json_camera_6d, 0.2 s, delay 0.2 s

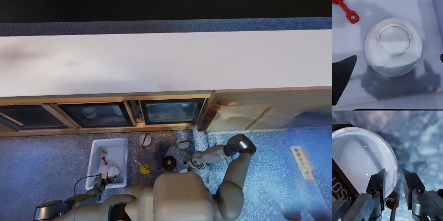R 196 525 1364, -13 62 77, 64 -54 54, 21. L -466 537 1318, 4 -8 100, 100 4 -3, 99. Camera 1508, 1 -50 -87
{"right": {"position": [0.196, 0.525, 1.364], "rotation": [-0.754, -0.566, 0.333, 0.645, -0.540, 0.541], "gripper": 0.021}, "left": {"position": [-0.466, 0.537, 1.318], "rotation": [0.041, -0.996, -0.083, 0.999, 0.044, -0.032], "gripper": 0.099}}

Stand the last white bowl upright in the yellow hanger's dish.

{"right": {"position": [0.222, 0.492, 1.317], "rotation": [-0.719, -0.622, 0.311, 0.679, -0.531, 0.508], "gripper": 0.022}, "left": {"position": [-0.468, 0.535, 1.347], "rotation": [0.043, -0.995, -0.089, 0.999, 0.045, -0.029], "gripper": 0.100}}
